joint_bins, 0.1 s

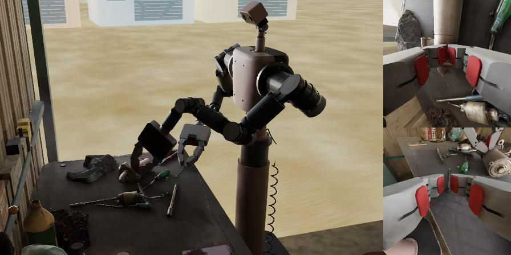R joints -120 58 -143 113 -45 -4 -143, 334 -56 27, 48 79 -38, 86 -51 0, 21. L joints -130 -105 148 -70 -16 69 69, 576 16 54, 42 -40 -82, -59 56 -58, 11. Torso joints 90. Base. Camera 753 1658 856, -24 -91 -34, -97 26 0

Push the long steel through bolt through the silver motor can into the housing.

128 129 129 126 128 130 127 52 128 128 128 128 128 128 128 26 128 128 128 128
